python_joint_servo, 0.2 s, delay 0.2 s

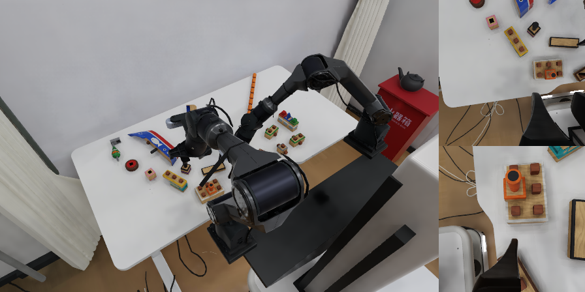R joints 56 139 -82 51 17 -72, 228 141 80, 1 49 -87, 99 -15 -7, 77. L joints -5 54 -32 5 50 0, 193 292 297, 33 1 -95, -17 -98 -7, 37. Camera -257 508 932, 53 -37 -77, -57 -82 0
right.servo_j([0.985, 2.433, -1.431, 0.896, 0.301, -1.254])
right.gripper.move(0.077)
left.servo_j([-0.093, 0.935, -0.552, 0.084, 0.880, 0.007])
left.gripper.move(0.037)

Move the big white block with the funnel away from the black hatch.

right.servo_j([1.067, 2.519, -1.566, 0.710, 0.250, -1.042])
right.gripper.move(0.078)
left.gripper.move(0.036)
